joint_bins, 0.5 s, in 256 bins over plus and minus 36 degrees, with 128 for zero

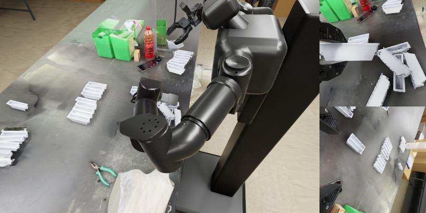R joints 67 -51 -69 -135 -51 30 41, 348 -371 300, 62 49 -61, 66 -75 8, 103. L joints 90 112 69 -134 -36 -6 -33, 352 56 194, 30 -57 -76, -1 80 -60, 38. Camera 82 711 893, 20 -65 -73, -96 -29 0

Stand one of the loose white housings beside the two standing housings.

202 28 106 137 23 103 49 255 128 128 128 128 128 128 128 77
